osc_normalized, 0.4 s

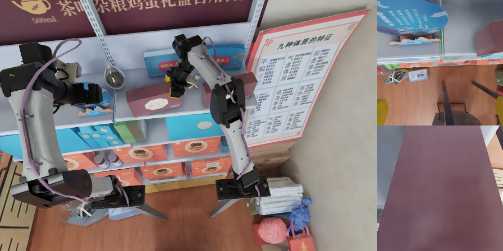R 401 20 411, -12 55 -83, -98 -20 1, 55. L 274 298 556, 44 0 -90, 4 -100 2, 94. Camera -141 -37 1093, 47 -2 -88, -7 -100 -2

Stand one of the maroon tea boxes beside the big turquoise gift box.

[-0.336, 0.085, 0.129, -0.125, -0.190, 0.227, 0.69, 0.000, 0.000, 0.000, 0.000, 0.000, 0.000, -1.00]
